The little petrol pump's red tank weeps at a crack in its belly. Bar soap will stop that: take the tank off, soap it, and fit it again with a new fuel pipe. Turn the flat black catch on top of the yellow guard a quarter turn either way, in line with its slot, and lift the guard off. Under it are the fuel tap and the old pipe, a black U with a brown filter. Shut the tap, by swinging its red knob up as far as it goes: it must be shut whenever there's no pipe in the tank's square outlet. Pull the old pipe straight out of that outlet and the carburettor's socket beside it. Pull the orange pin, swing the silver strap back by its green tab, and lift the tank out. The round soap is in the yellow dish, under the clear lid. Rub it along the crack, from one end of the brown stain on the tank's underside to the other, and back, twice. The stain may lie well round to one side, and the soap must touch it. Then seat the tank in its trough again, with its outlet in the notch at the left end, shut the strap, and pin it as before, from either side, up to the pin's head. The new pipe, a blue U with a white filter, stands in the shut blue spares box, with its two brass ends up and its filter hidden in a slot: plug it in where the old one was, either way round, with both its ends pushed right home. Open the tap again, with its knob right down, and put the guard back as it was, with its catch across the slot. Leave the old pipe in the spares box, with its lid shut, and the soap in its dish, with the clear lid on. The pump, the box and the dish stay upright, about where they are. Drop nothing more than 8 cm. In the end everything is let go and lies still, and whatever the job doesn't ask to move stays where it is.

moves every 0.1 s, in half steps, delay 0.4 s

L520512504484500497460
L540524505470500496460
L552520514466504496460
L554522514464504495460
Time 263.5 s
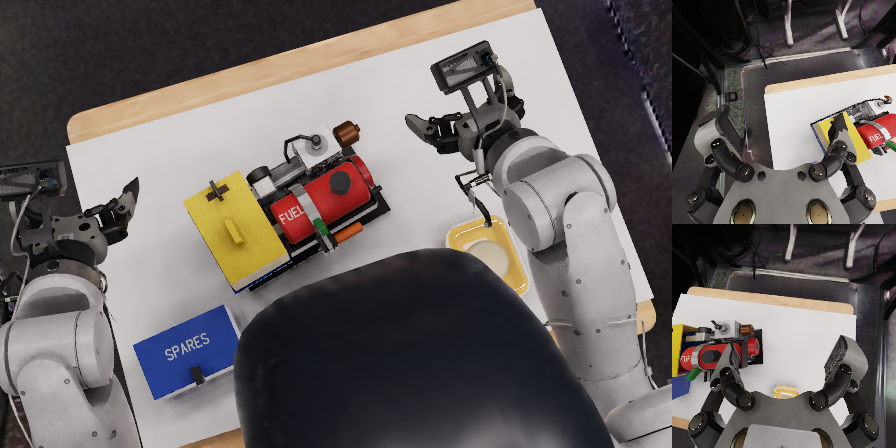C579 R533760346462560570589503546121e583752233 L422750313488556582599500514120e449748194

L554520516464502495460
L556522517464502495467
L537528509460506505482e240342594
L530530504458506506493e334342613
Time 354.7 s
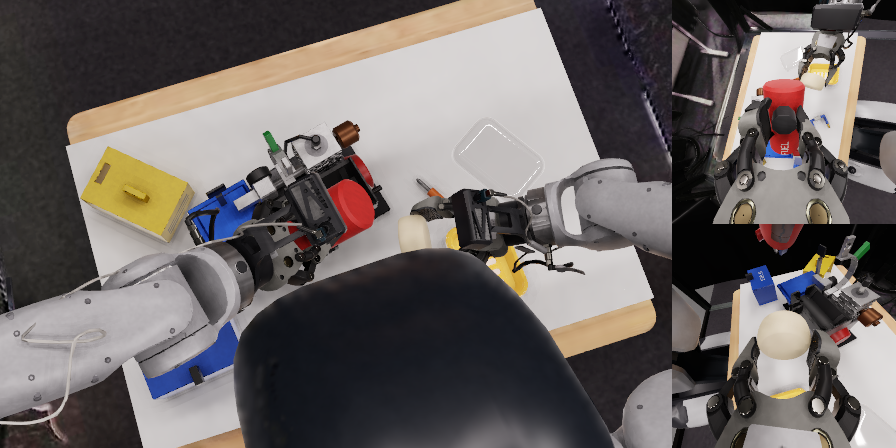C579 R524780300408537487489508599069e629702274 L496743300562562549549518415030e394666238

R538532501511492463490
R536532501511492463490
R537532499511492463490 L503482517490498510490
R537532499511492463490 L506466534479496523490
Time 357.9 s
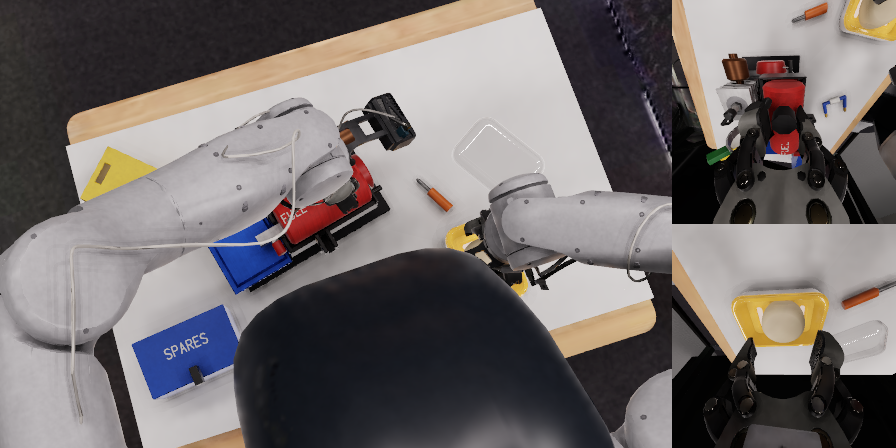C579 R555809301500600500470500595078e621708282 L501784320518598510551500414030e440677271

R516506558501540496508 L498446500
R514506556500538498500 L481434517
R514506554500538498500 L465438526502498498500
R512504535499526496500 L465458522
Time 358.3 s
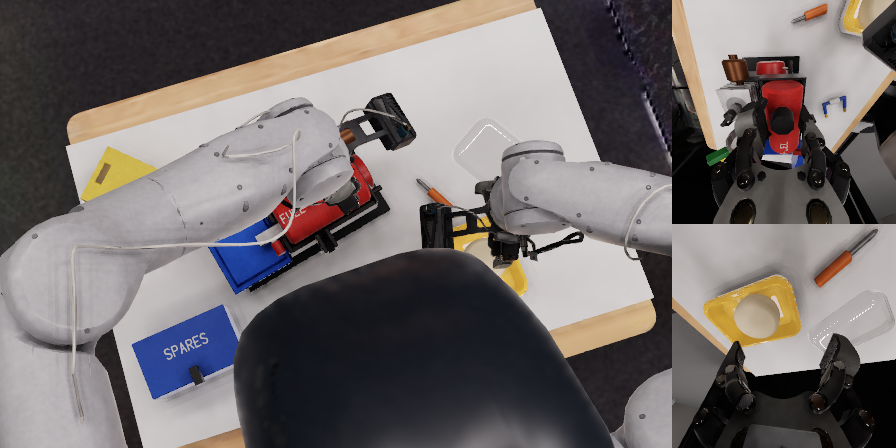C579 R557809312499600500498500600112e620709282 L501784320518598510551499414039e440677271

R513504531499522496500 L461470525502500498520e485474493
R512506535500526498500 L449476531502502498520e483478493
R513506537500526498500 L440478540504498501513
R512506535500526498500 L440480538
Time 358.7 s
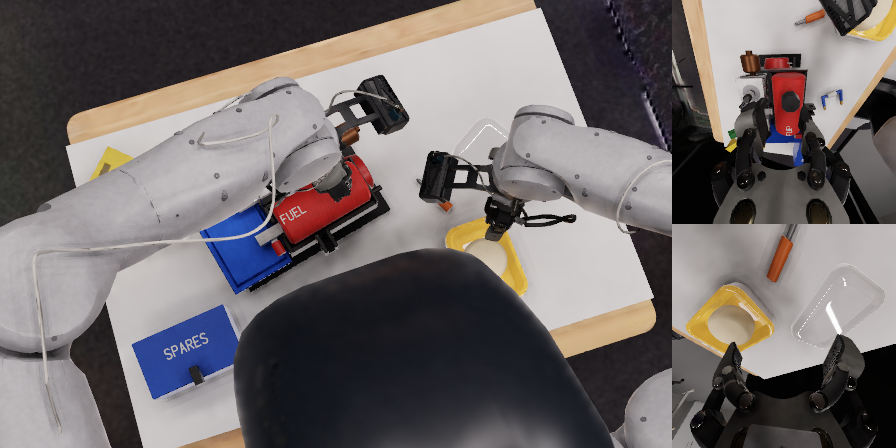C579 R558809322499600500524500597116e617710284 L497772323519598511552499414039e436670270

R512506533500526498500 L447482533
R513506529498522498500 L449484533502498500500
R510504522499516496500 L461488525
R508504520499516496500 L466498520
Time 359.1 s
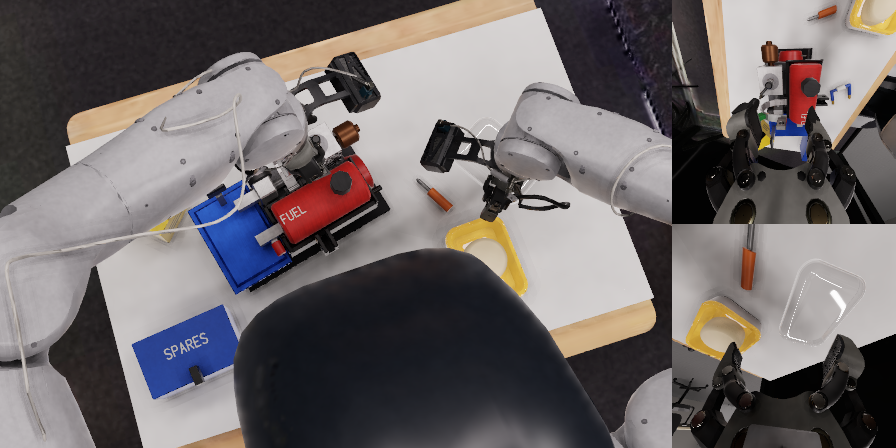C579 R559810329499600500540501592116e615711286 L489768328521597511551499414059e432667268

R509506516498514498500 L473504515500498498500
R511506516500512498500 L475510512
R510504512500512498500 L478510510
R508504510498510498500 L482508509
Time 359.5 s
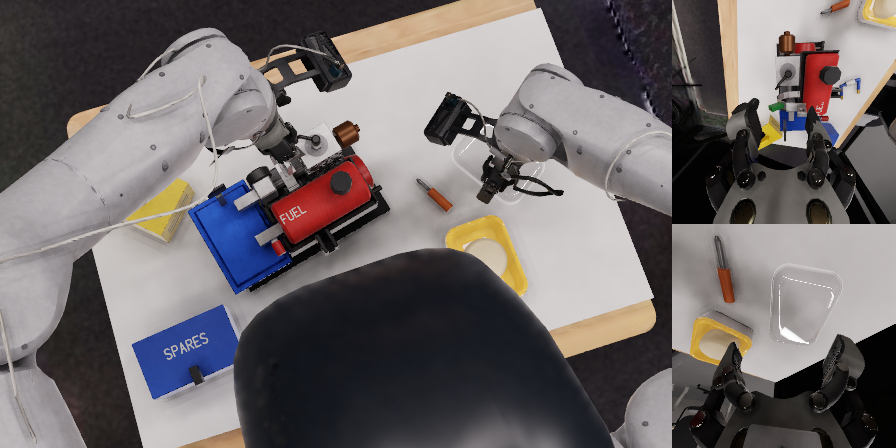C579 R560810334500600500553500585116e613712287 L481765333521597512551499414059e429667267

R508506510498508498500 L484506507
R508506510498508498500 L484506507
R509504508498510498500 L482508507
R509504504500506498500 L487506504
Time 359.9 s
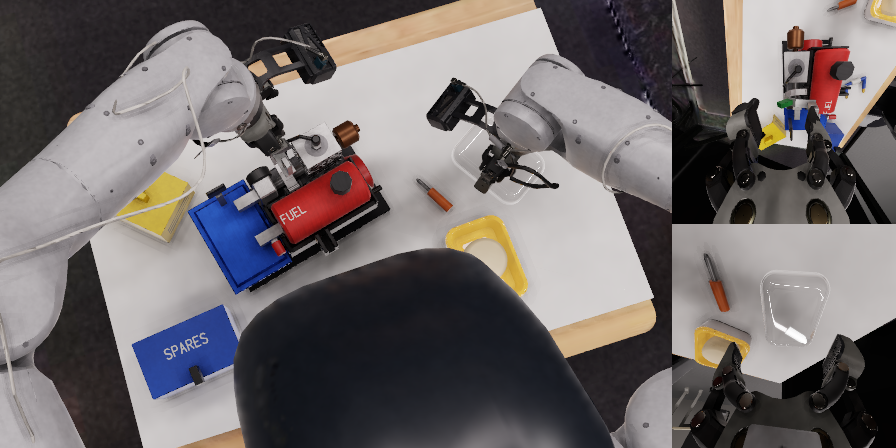C579 R560810338499600500560500580116e611713288 L477766336523597512551499414059e429668267

R508504500 L492504500
R509506498 L496502501
R509506498 L496502501
R509506498 L496502499
